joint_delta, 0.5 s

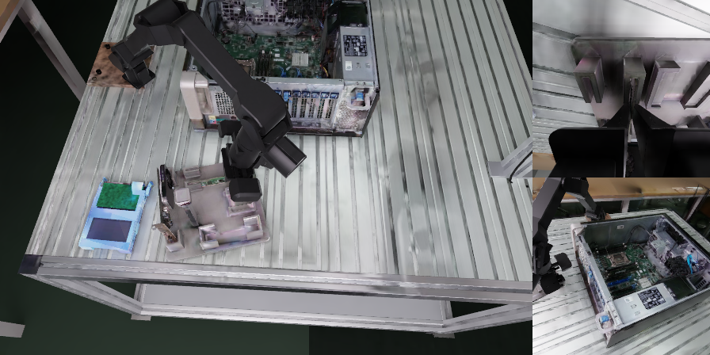R joints 0 135 110 -79 19 -52, 396 -60 32, -24 -33 -91, 81 -59 0, 2. Camera 710 -277 749, -31 34 -89, 74 67 0

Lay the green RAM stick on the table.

R476446543415451549498
